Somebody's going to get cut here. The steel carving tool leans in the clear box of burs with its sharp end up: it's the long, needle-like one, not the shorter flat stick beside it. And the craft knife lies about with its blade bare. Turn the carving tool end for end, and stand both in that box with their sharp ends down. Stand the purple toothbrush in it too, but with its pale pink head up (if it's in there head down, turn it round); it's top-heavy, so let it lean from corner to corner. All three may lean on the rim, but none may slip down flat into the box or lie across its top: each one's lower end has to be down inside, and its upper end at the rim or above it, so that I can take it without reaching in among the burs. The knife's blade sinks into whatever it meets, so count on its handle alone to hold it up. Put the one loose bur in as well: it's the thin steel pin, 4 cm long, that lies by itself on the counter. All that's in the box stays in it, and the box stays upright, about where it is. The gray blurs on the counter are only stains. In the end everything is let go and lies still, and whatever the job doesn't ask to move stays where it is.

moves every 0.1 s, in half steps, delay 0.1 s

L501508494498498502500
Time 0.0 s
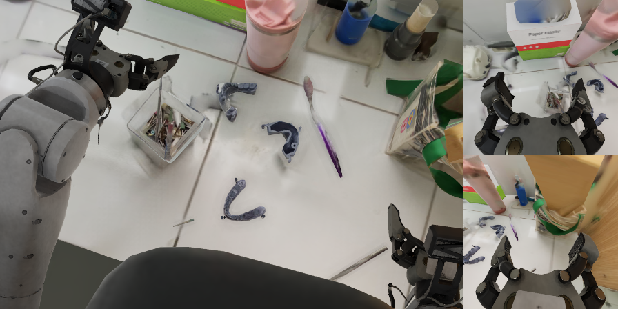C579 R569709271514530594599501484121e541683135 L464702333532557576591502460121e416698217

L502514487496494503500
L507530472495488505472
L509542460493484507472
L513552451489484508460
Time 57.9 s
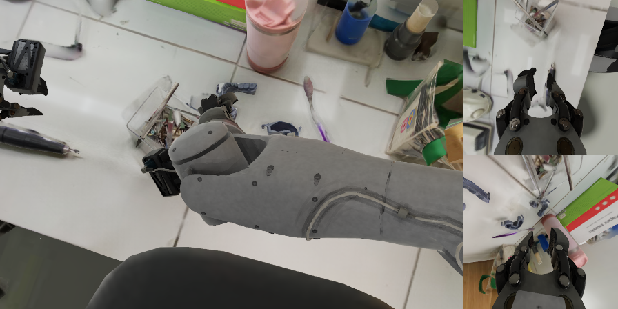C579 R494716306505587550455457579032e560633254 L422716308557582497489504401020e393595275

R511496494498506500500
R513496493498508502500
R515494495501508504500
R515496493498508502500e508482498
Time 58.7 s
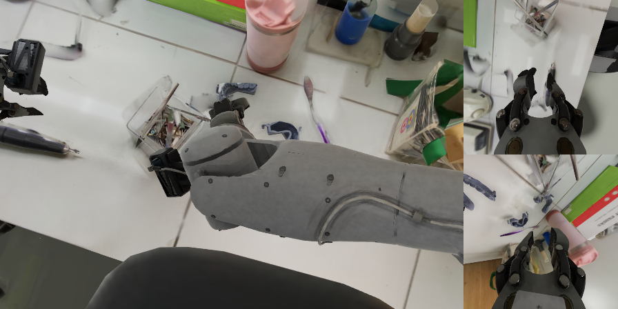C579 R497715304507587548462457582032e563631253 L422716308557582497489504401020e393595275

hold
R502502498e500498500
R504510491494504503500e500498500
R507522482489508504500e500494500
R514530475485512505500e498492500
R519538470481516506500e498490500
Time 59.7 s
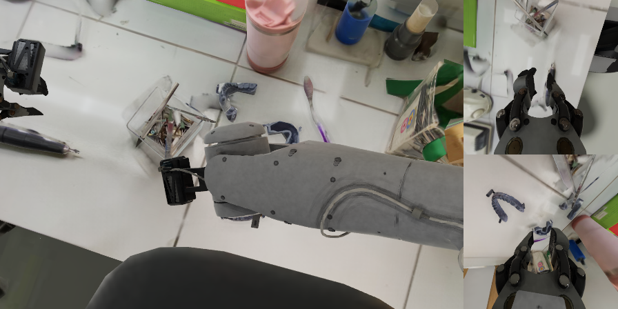C579 R501727292505597524485476596032e563628253 L422716308557582497489504401020e393595275

R530534474480540510500e496480499
R531530482482544512500e498478498
R535526493486548511500e498478498
R537520503489550508500e496478499
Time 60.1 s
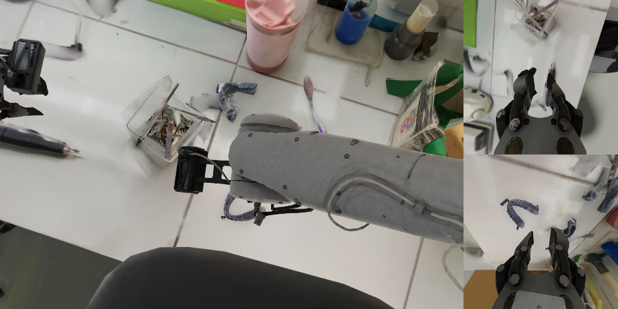C579 R506734286500600508518492598032e562624253 L422716308557582497489504401020e393595275

R541516514493554507500e496478499
R546512526497554507500e496478499
R552508535501554504500e497478496
R553504541505552503500e495480497
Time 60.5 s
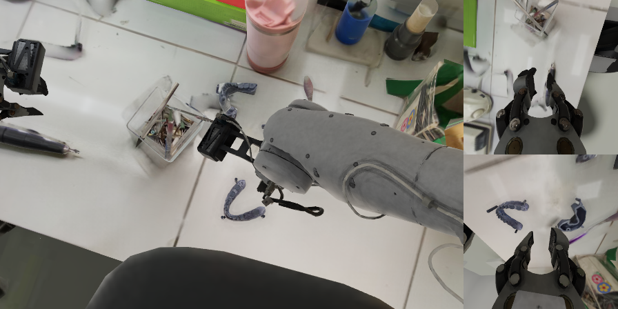C579 R514738288495600504555500583032e562619252 L422716308557582497489504401020e393595275

R556502546506550501500e495480497
R560498548508548498500e497482496
R560494548510544498500e497484496
R559494542510538498500e497484496
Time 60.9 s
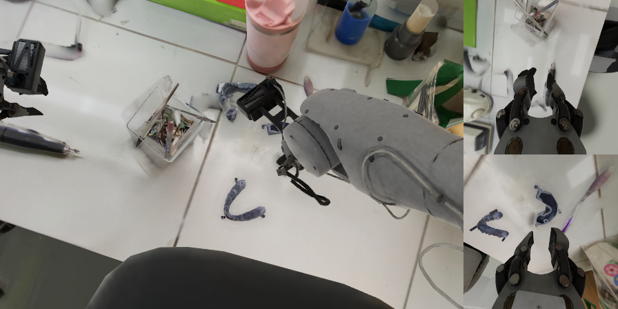C579 R524738296496599510582498557032e561616252 L422716308557582497489504401020e393595275

R554492538510532498500e497486496
R545492532507526497500e498490498
R533492524506518497500e498494498
R519496515504510499500e500496498
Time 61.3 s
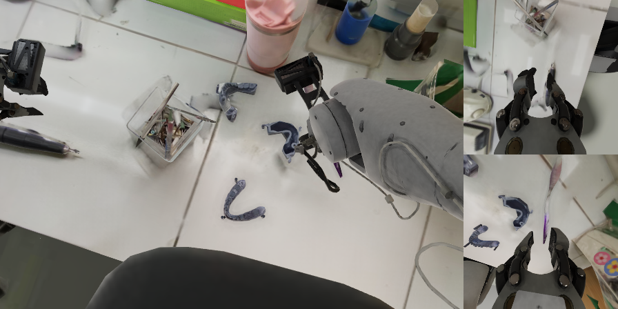C579 R534737303500599516593494537032e561613251 L422716308557582497489504401020e393595275

R509498506e500498500
hold
hold
hold
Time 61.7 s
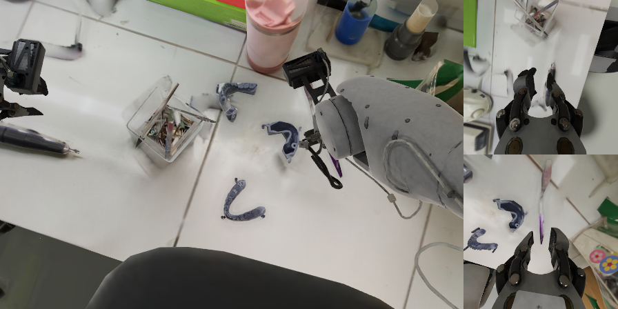C579 R536737304501599517594493534032e561613251 L422716308557582497489504401020e393595275

hold
R500510502498500498500
R500520502496500499500
R498534498492500502500
R497538496490502502500
R500534498492502500500
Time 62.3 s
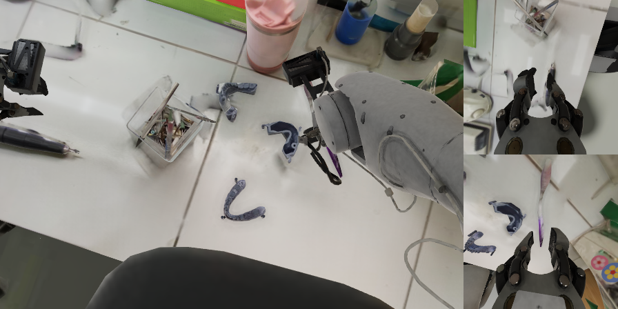C579 R536740305501599514594494534032e560616253 L422716308557582497489504401020e393595275

R497526496494500499500
R497522496494500501495
R497520496496500501495
R499520496
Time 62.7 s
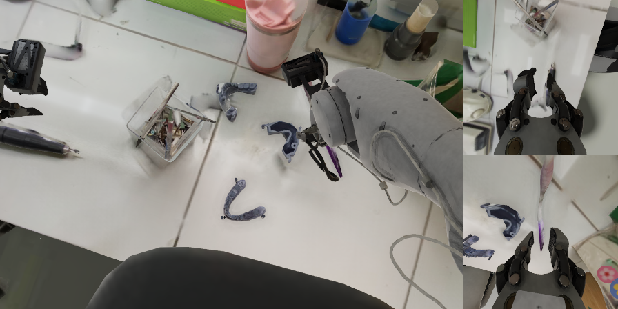C579 R536745305501599510594496534029e558621254 L422716308557582497489504401020e393595275

R497520496
R498514498
R498512498
R499512496
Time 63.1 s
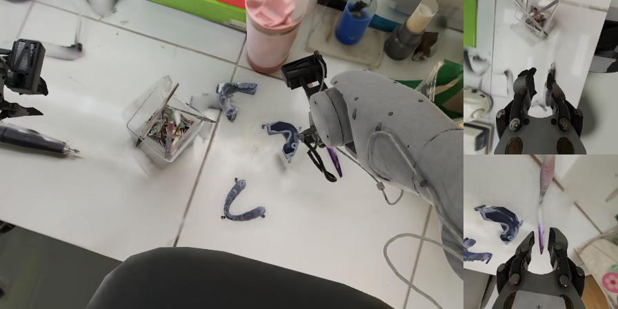C579 R536747305501600510594496533028e558624254 L422716308557582497489504401020e393595275

R499510496498498500473
R497506496498498500473
R498502498498500500486
R499502496498500500486
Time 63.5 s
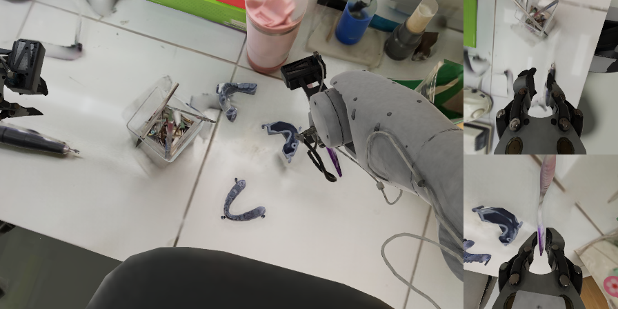C579 R536748305501600510594496534015e557625254 L422716308557582497489504401020e393595275

R499502496500500500486
R497504496
R499502496
hold
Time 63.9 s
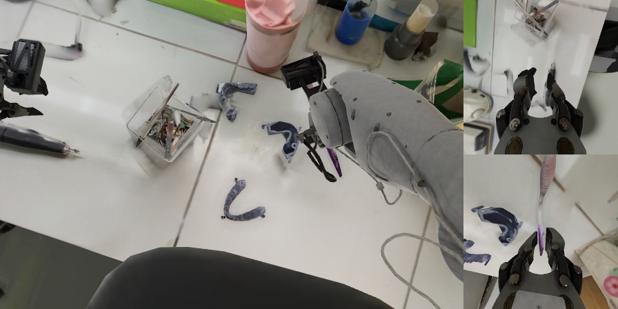C579 R536748305501600510594496534015e557624254 L422716308557582497489504401020e393595275

hold
R499492494
R498484488
R495464483500498500490
R493446483
R477438486504488501490
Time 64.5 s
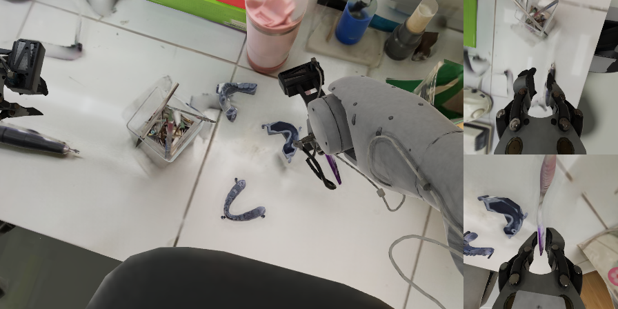C579 R535745301501600508594496535015e558620253 L422716308557582497489504401020e393595275

R465440488509480502490
R450448493511472504490
R440456497509466502490
R460472502506478501490
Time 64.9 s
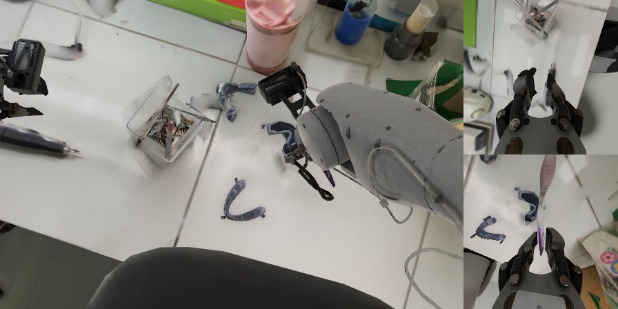C579 R527735298497599513587496549015e558610251 L422716308557582497489504401020e393595275

R460472504509476502490
R447466502511468502490
R458474502506478501490
R456476504506476501490
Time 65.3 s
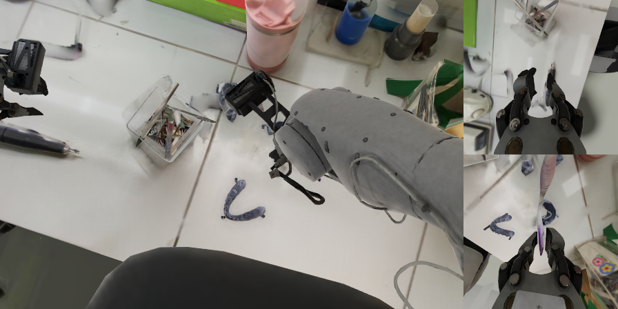C579 R518729298493598516576495564015e554605250 L422716308557582497489504401020e393595275

R444472505509468502490
R454478505507478503490
R455484509507478503490
R441484513509470502490e489506504
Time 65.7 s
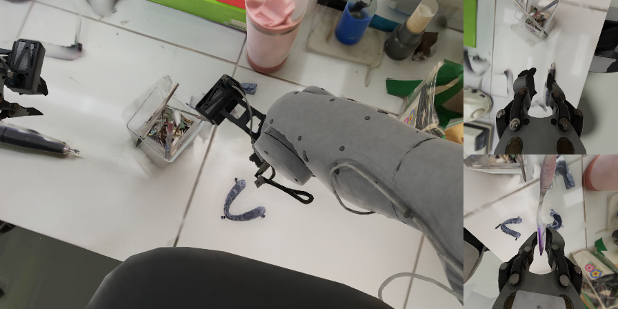C579 R508726298488598518564493577015e550603250 L422716308557582497489504401020e393595275

R449486512509476502490e497508505
R447492510507478503490
R438494514507472503490
R443494513507476503490
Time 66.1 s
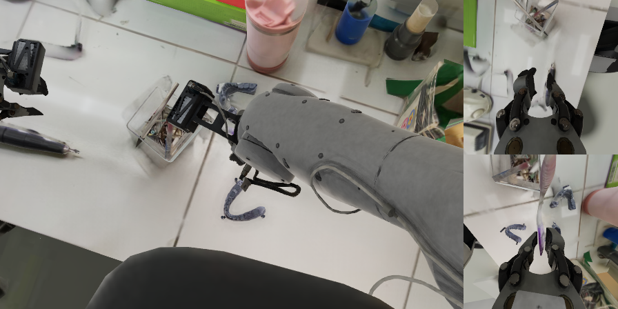C579 R498724300483596521548490587015e548605251 L422716308557582497489504401020e393595275

R443494513507476503490e491522508
R434492515509470502490e492528510
R443494513505478505490
R443496513505478503490
